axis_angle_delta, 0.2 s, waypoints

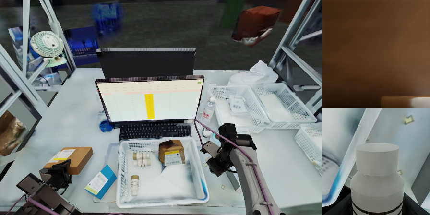R 229 -243 187, 8 5 -100, 54 -84 0, 38. L 276 440 108, 88 -4 -47, 47 5 88, 47. Camera -55 -6 880, 68 0 -73, -1 -100 0

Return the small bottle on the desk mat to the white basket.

right position: -1.3 2.3 0.0; rotation: 0.16 0.11 0.98 9.9; gripper: 3.2
left position: 1.2 -0.2 -0.3; rotation: 0.19 -0.93 -0.32 10.5; gripper: 4.0
